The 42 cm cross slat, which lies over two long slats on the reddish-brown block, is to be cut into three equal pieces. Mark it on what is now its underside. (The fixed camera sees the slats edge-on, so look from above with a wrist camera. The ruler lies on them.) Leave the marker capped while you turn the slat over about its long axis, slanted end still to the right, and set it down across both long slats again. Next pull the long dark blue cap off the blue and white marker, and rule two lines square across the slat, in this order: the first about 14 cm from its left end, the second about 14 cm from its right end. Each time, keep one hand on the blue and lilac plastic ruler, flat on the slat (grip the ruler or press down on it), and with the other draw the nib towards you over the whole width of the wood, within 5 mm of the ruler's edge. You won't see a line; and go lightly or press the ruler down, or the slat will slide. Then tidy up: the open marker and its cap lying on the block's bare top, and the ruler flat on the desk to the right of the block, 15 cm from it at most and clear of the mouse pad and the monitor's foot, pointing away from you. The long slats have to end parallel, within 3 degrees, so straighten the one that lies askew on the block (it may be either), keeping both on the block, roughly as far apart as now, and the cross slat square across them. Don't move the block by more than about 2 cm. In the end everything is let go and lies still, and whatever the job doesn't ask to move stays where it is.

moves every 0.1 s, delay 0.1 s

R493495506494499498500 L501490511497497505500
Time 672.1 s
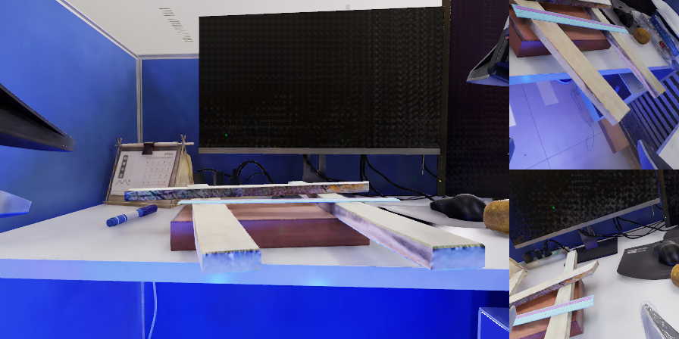C503 R559486316499500600594535501086 L463505300571534561569448450087

R487490511488498496500 L502479521494494510500
R489488509490499497500 L501477521498494508500
R488489509490499497500 L501477522499493508500
R486490512486498496500 L501478524495492511500
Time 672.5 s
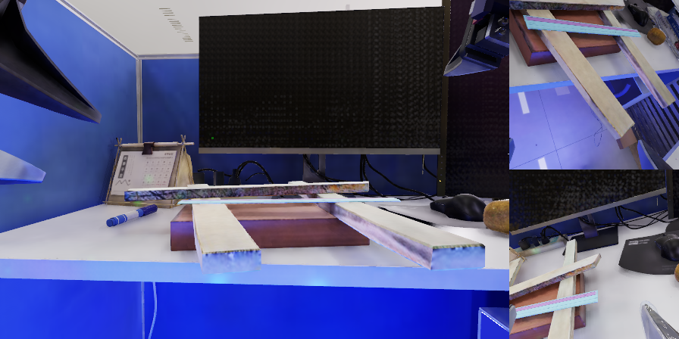C503 R555483319497515599596529498086 L463499306563547562577452458087

R487489511488498497500 L500476524496492511500
R486490511487498496500 L499478523495492511500
R485490512485498495500 L499479524493491513500
R486490511487498496500 L499480522495492511500
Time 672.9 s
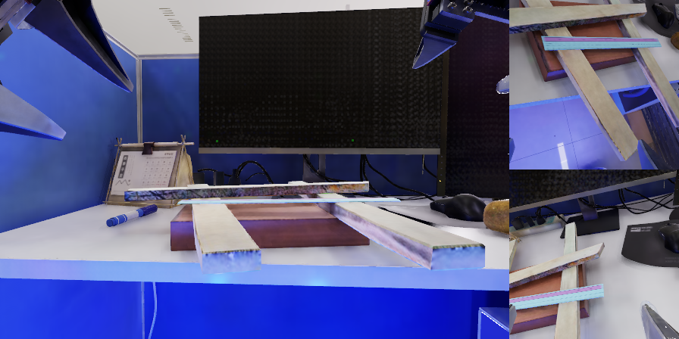C503 R550478325496532595597523496086 L465489316550559564587461468087

R487491510486498496500 L498480522495492512500
R486491511484498495500 L498478523493491514500
R487491509486498496500 L498479521494492512500
R487492509486498495500 L497481521494492512500
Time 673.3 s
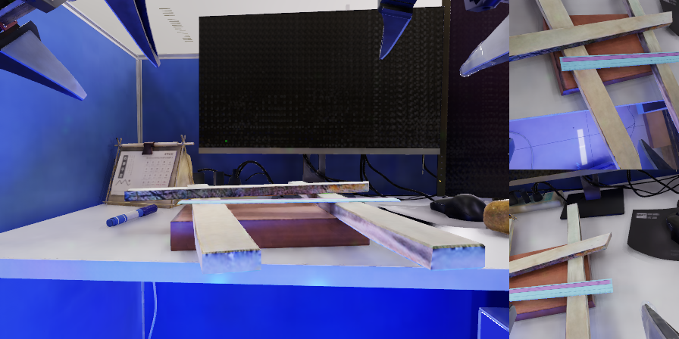C503 R544474330496549587598517495086 L466480325535569563594472479087

R486490510485498495500 L497479523493491514500
R487491509487498496500 L497480521494492512500
R488492508485498495500 L496480519494492513500
R488491509485499495500 L496481518493492513500
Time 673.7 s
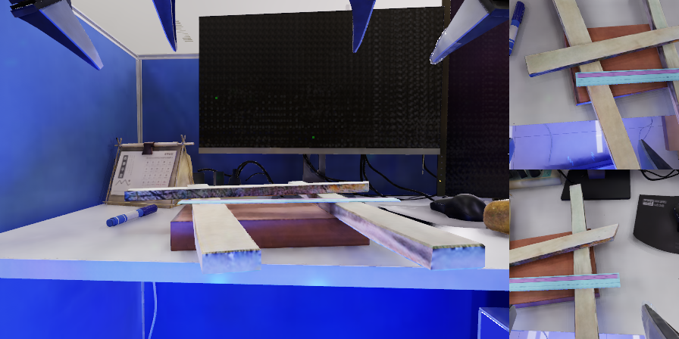C503 R538470334497564577599510496086 L467472333520578559598484489087

R488492508486499495500 L495482518494492512500
R495497502491499497500 L494491508496495508500
R492494505489498496500 L494491507497495508500
R486487511484498494500 L495487511497495509500
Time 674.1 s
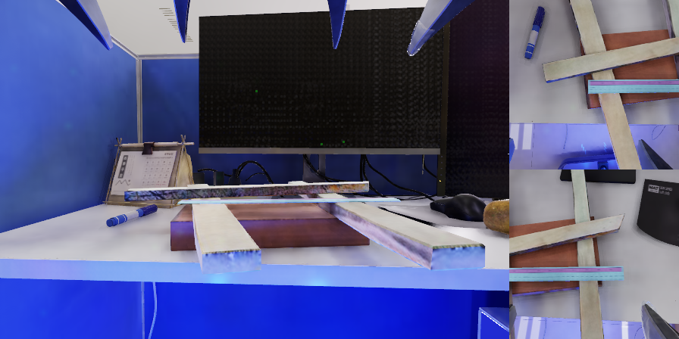C503 R534467338499574567600505496086 L467466339508583555600493496087

R487491509486498495500 L495491509498496507500
R495498500489499496500 L494498501499497505500
R499497498493499497500 L494499499500498503500
R497496501495500497500 L496498500
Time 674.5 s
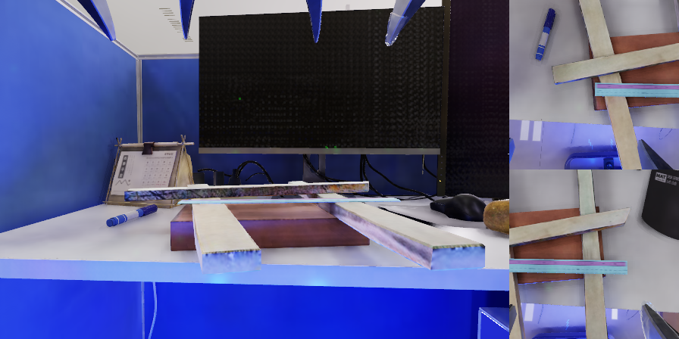C503 R530464341501583556600500498086 L467465341502585553600498499087

R499498500496500498500 L497498500
L496499500
R501500498 L497499500
hold
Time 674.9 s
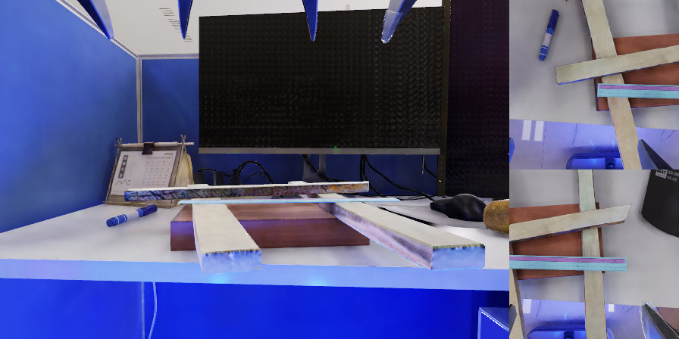C503 R529464342502585553600498498086 L466464341501584554600499499087

hold
hold
hold
hold
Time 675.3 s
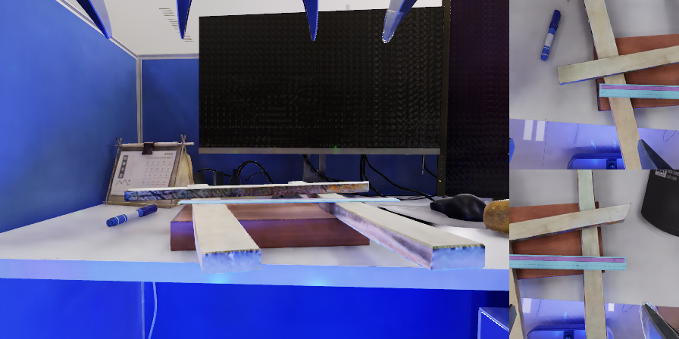C503 R529463342502585553600498498086 L466464341500584554600500499087

R516499500 L506513499497498499500
R531500500 L513527498494496499500
R532499500 L514531498493496499500
R522498501 L515531498493495498492
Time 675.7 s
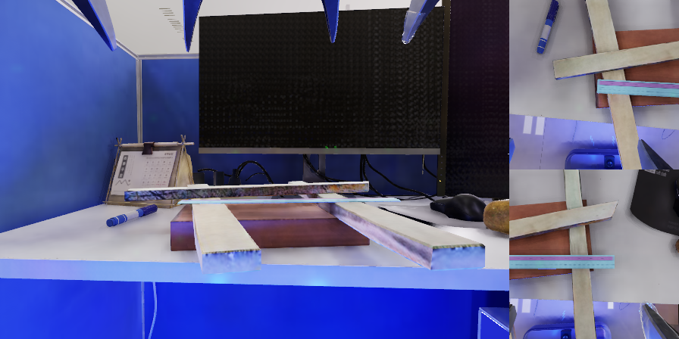C503 R539464341504585552600498495086 L469472341498587549600501503087

R516499501 L517532497493495497492
R516499500 L519536496492495497495
R509499500 L519537496492495498494
R502499501 L519536497492494497495
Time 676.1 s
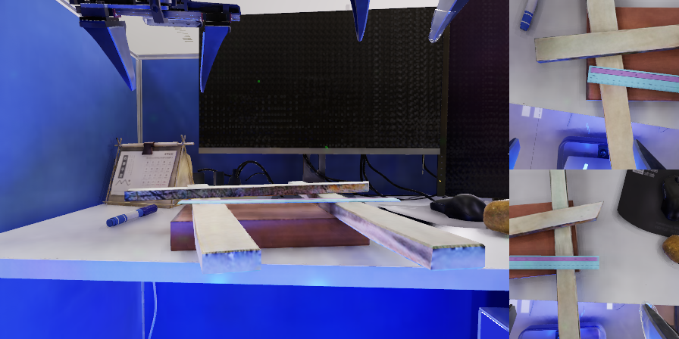C503 R545463341503585552600498496086 L474484340496591541600500510077

L519536496492494497500
L517534496492495497495
L515529496493496498495
L512524496494496498500
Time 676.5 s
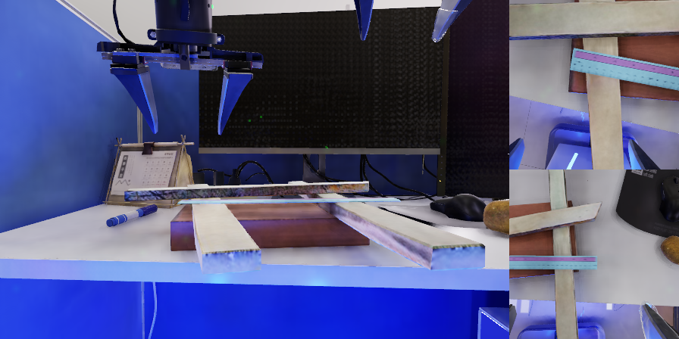C503 R545463341503585552600499497086 L480496339494594533599500516071

L510520496495497498500
L509516497496498498500
L506510497497499499500
L505509497497499499500
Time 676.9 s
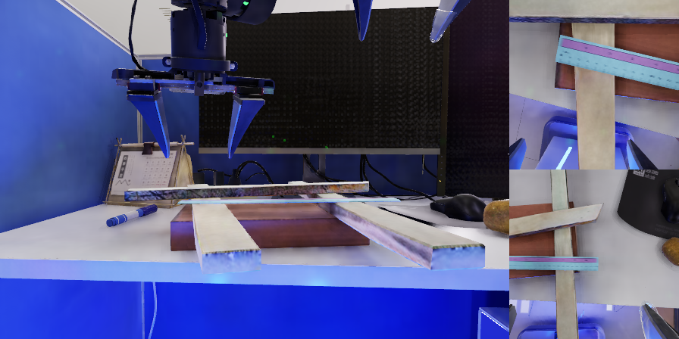C503 R545463342502585553600499498086 L483502338494595529598500519071

L505509497497499498500
L505509498497499498500
L505509497497499499500
L505510497497499499500
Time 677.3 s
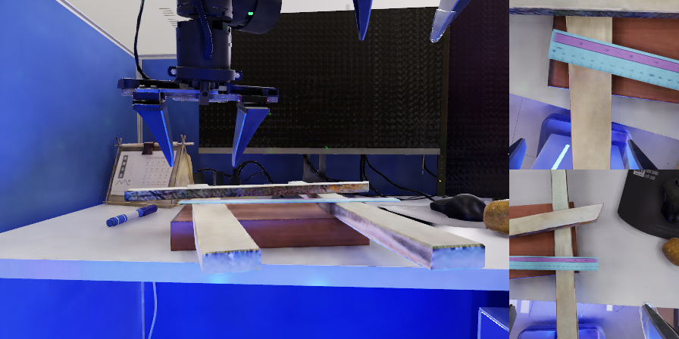C503 R545463342502585553600499498086 L484504338494596527598500521071

L505509497497499499500
L504506498497499498500
L503503498
L502501498
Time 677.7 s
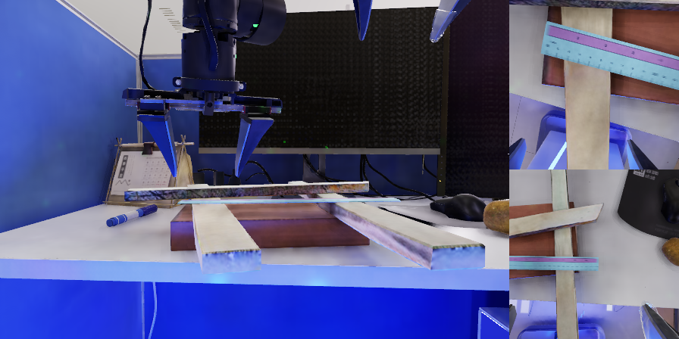C503 R545463342502585553600499498086 L485506338494596526598500522071

L501501498
L501502498
L501502498
L500502498
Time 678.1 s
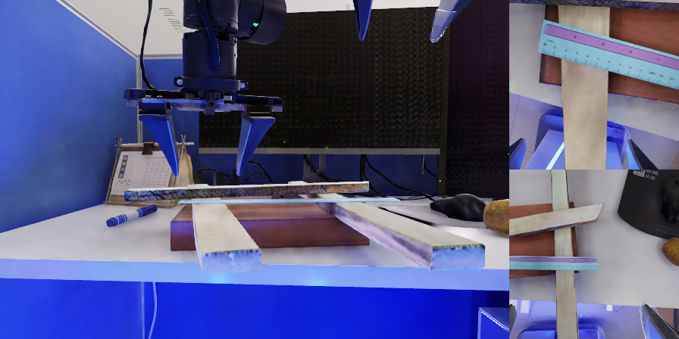C503 R545463342502585553600499498086 L485506338495597525598500522071

hold
hold
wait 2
L499513503
L498525507
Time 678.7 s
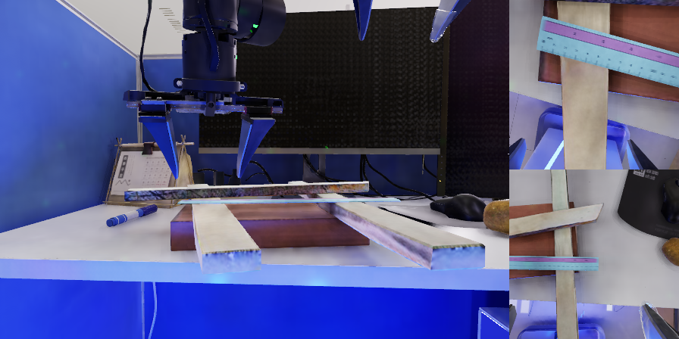C503 R545463342502585553600499498086 L485508337495597524597500522071

L499529509
L501526509
L502519507
L501514506
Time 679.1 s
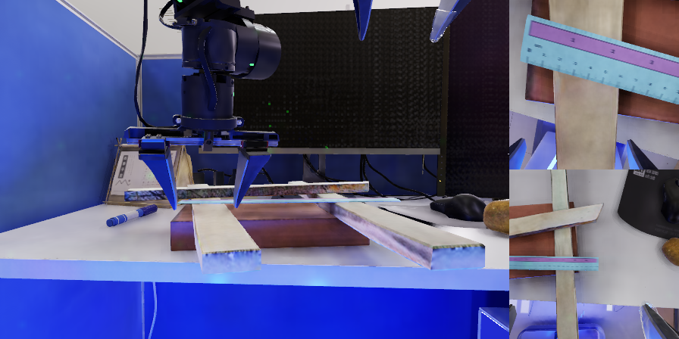C503 R545463342502585553600499498086 L484518340494597524597500523071

L501507504
L501502502
L501500500501501500460
L501500500501501500460
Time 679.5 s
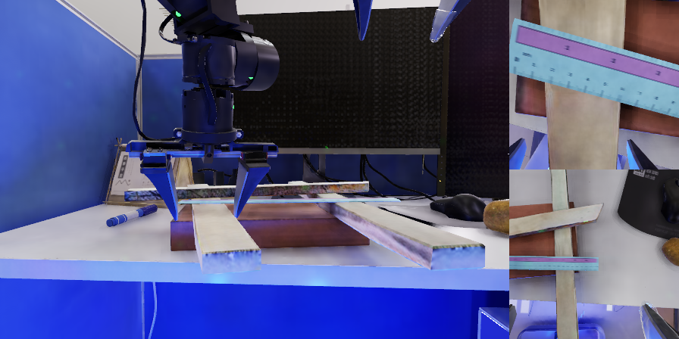C503 R545463342502585553600499498086 L484520341495597524597500523057

L501500500501501500460
L498500500500501502460
L498499500500501502460
L498499500500501502460
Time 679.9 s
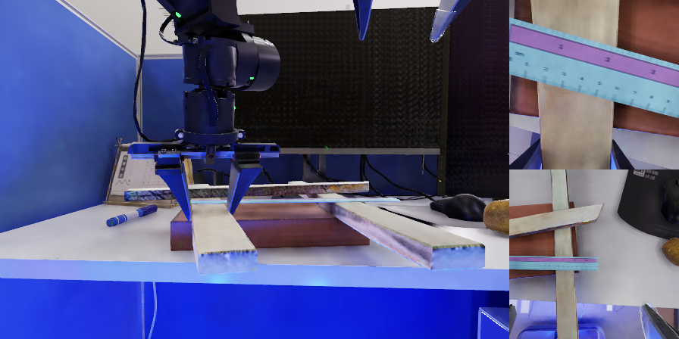C503 R545463342502585553600499498086 L485520341495597524597499522046

L499497500
L500495500
L498496500501502500490
L497497501501504499490
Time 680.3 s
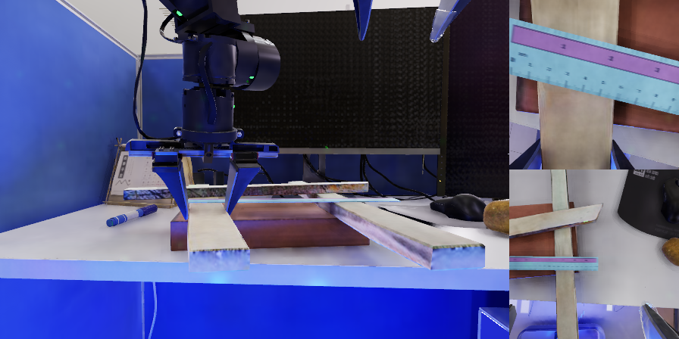C503 R545463342502585553600499498086 L484520340494597524598501521046

L497497502501505499490
L497496502501506499490
L498497502501506498490
L499497501501507498490
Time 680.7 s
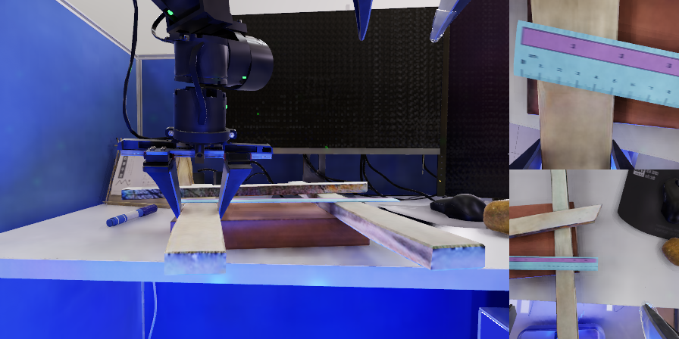C503 R545463342502585553600499498086 L481520340494597524599502515046

L500496501501507497490
L501496501501507497490
L503496502501505497490
L506496502501504497490
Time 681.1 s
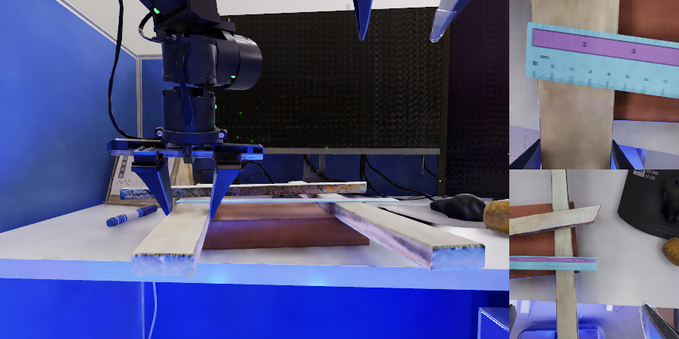C503 R545463342502585553600499498086 L479520340495597524600503509046

L507497502501503497490
L507497502501502496490
R496507502500493500500 L507496502501502496490
R492513504500486500500 L507497502501502497490
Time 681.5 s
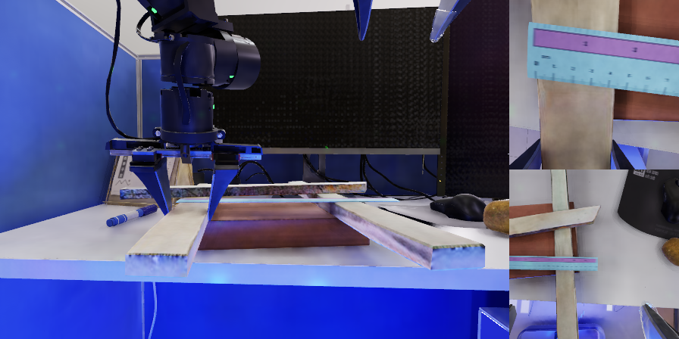C503 R544464342501585553600499500086 L479520340497597524600502508046

R487517506501481500493 L505499502
R485517508501479501493 L503502502
R485517508501478501493 L502502502501499499523
R485517508501477501500 L500501502501499500523
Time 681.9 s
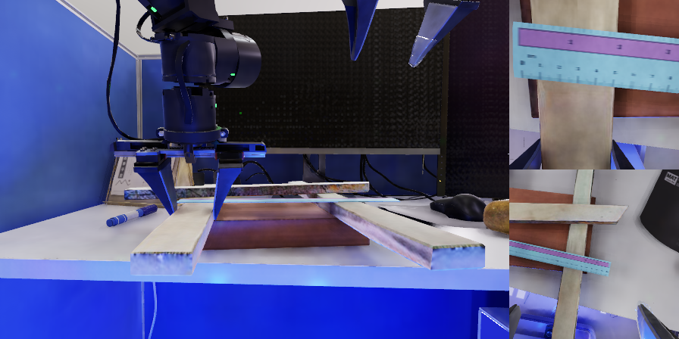C503 R540471344488585551597500524079 L481520340499597524600500506048

R484518508502477501494 L500500502500499500520
R484518508502477501495 L497501499
R485518508501479500494 L496488494
R486517507501480500500 L496475490
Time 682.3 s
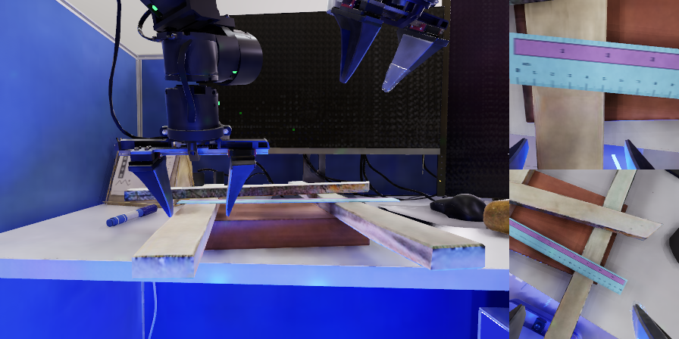C503 R535478346474585547587500549072 L481518340499597525600499505068

R489513505501485501500 L497473491
R490512505500485501495 L489474492501503500500
R489513505500484501500 L479475491502507501500
R489513504500485501500 L479476492503507501500
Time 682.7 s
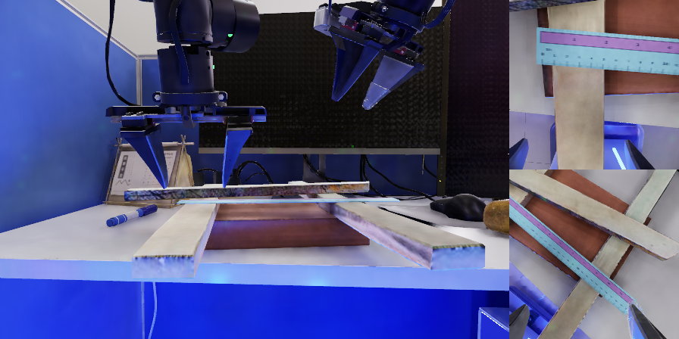C503 R532484348465585541576500564066 L479506338502596528600498501068

R488512504501484501500 L475480494504510501500
R488515505501482501500 L470482494504513501500
R490513504500485501500 L476485498504511500500
R489512504500485501493 L477484499504511499500
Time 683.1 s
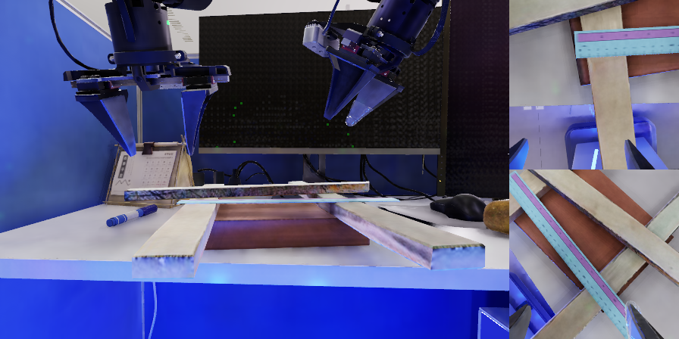C503 R528489350458584534563500578066 L469497336507594534599497488068

R488512504501483501493 L475484496504513499500
R490511503500486501500 L477486497504511500500
R490511503500485502500 L477485498505512500500
R488512504500483502500 L475485496504514499500
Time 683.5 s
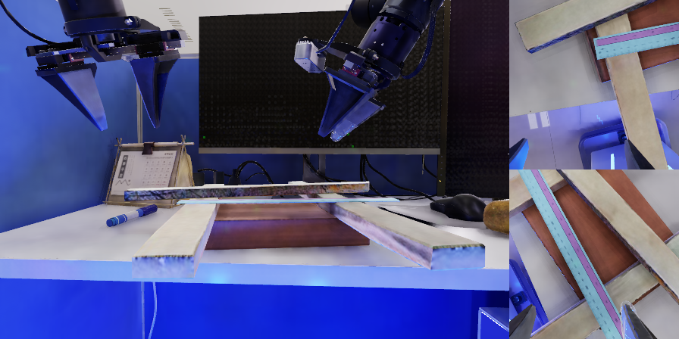C503 R525493352453584527549500587059 L461491335513592538596497473068

R490512501499485501500 L478486497504511499500
R490511500499486501492 L481488497503511500500
R490509501500486502492 L482490496502510500500
R490510501499487502495 L482489496502509500500
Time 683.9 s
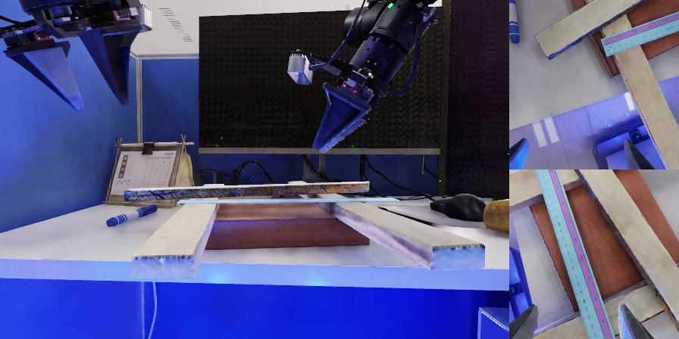C503 R522498353448584518533500595052 L453484334520588542592498460068

R493508499499490501500 L488494496501507500500
R493507499499490501500 L491497497500506500500
R492508499499489502500 L492497498500505499500
R492508499498489502500 L493498498500504499500
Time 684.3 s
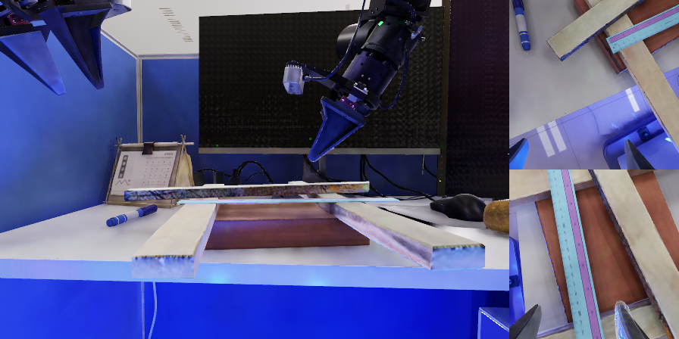C503 R520502355446583512521499598051 L448481334524587543588499453068

R493507498498491501500 L494498498500503499500
R494504498499493501500 L496499498
R494505498499493502495 L498501498
R493505498498492502495 L499502499
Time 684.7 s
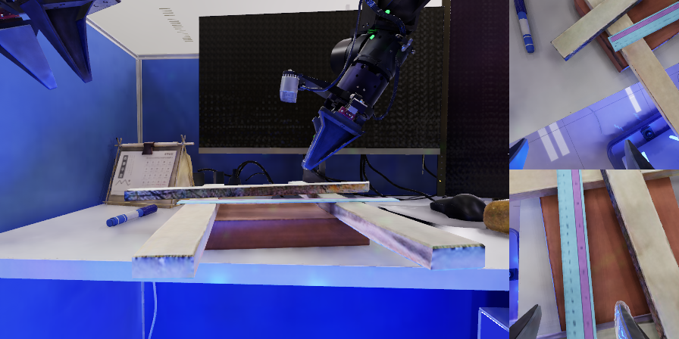C503 R518504355445583507512499599050 L447480333525587543587500450068

R494506498498492502500
R495503496498495501500
R496500496498498501500
R497499496
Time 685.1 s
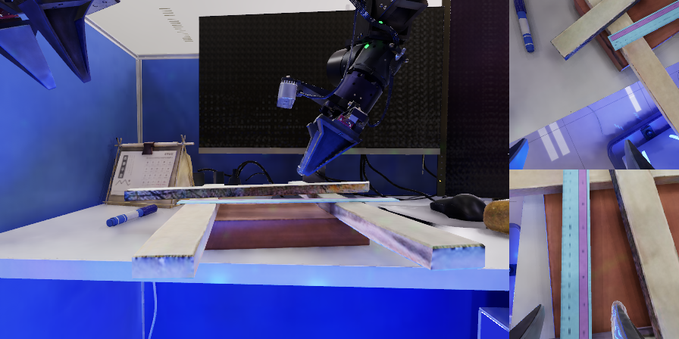C503 R517506355445583504506499600047 L447480333525587543587499450068

R498499497
R498500497
R498500497
R498499497
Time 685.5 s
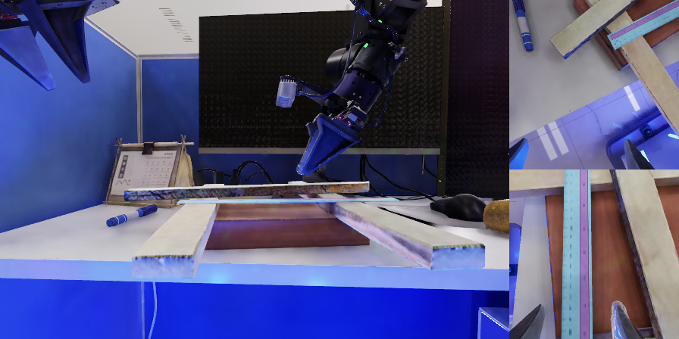C503 R517506355445583503506500600047 L446481333526587542587499450068

R498500498
hold
hold
hold
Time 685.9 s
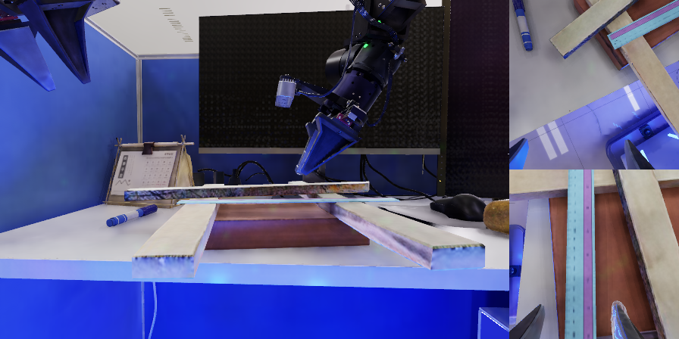C503 R517505355444583502505501600047 L446481333526587542587499450068

hold
R493511499
R485522498
R482527498
R484525501
R490518503
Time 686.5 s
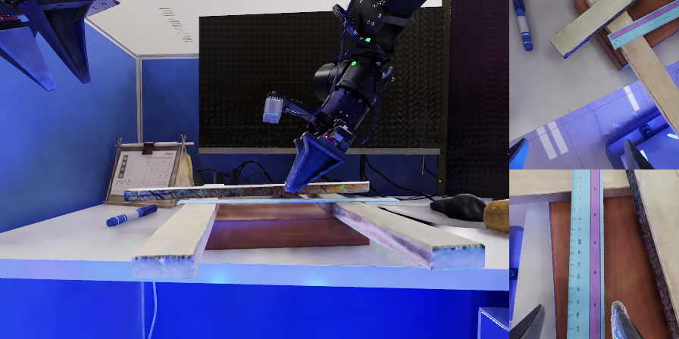C503 R511514353444583501504501600047 L446481333526587542587499450068

R493514503
R497508503
R500504502
R502503501500501499460
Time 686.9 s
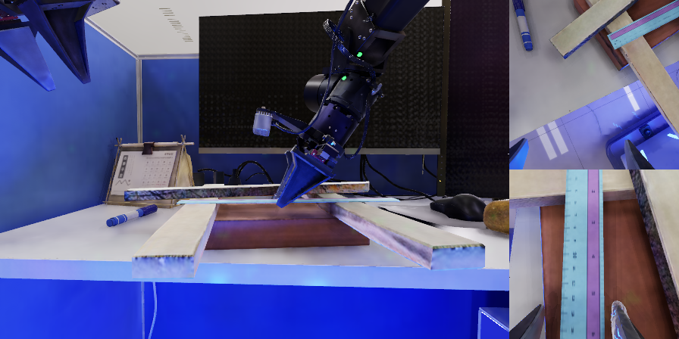C503 R508516354443582502504501600047 L446481333526587542587499450068

R502502501500501499460
R502502501500500499467
R502502501501501499473
R502502501501501499473
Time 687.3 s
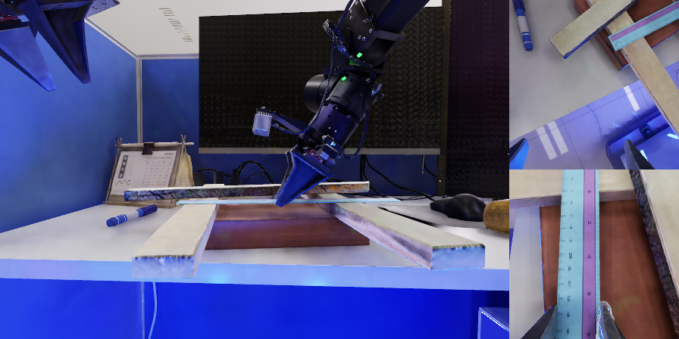C503 R508517354443582502504501600028 L446481333526587542587499450068

R502502501500500499473
R502487501
R502471501
R501466500
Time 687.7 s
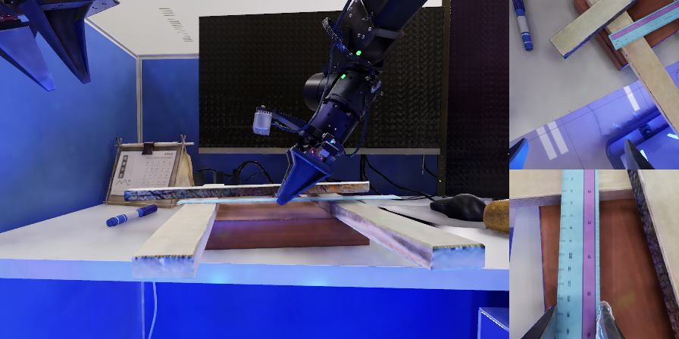C503 R509513354445583501505502600028 L446481333526587542587499450068

R500468498
R500481497
R500490498
R500494499
